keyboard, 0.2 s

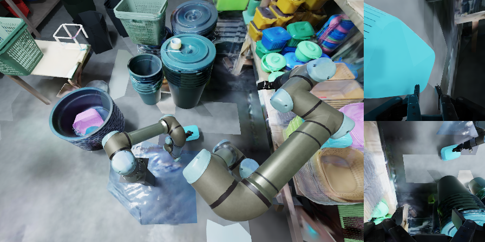R 454 601 513, 3 87 48, -100 -1 7, 87. L 132 1469 630, 74 50 45, 43 -87 26, 29. Camera 1639, 2 88 47, 100 -2 0

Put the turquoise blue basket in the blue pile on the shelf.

L> f1 w1
